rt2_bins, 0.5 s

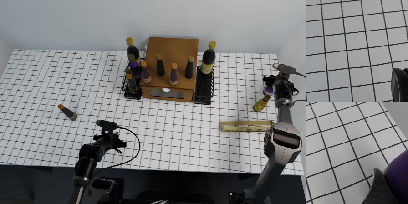R 577 -482 119, 63 -29 -72, -42 -91 0, 47. L 214 273 179, 52 -8 -85, -15 -99 0, 0. Camera -6 2 1029, 42 13 -90, 11 -99 -10

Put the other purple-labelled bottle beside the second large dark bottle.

0 129 128 130 128 127 128 251 128 128 128 128 128 128 255
